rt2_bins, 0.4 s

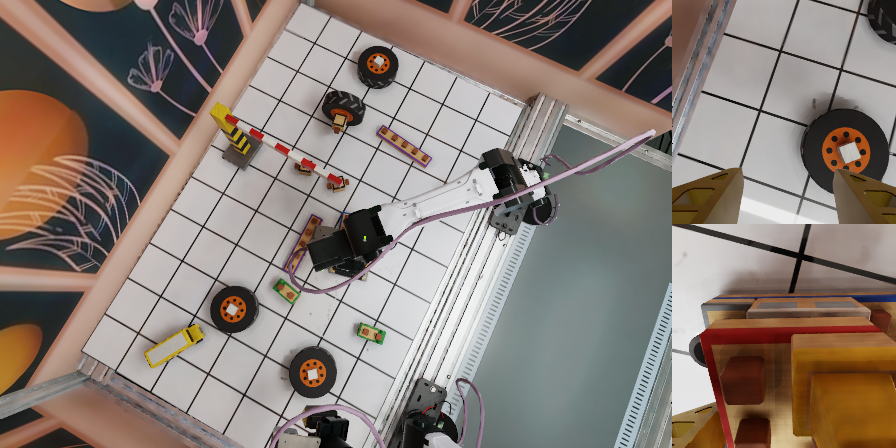R 307 24 78, 2 4 -100, 24 -97 -4, 63. L 238 378 183, 54 17 -83, 29 -96 -1, 43. Camera 302 123 924, 8 -16 -98, -89 -46 0

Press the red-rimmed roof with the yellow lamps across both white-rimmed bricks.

0 129 127 129 126 127 127 118 128 128 128 128 128 128 135
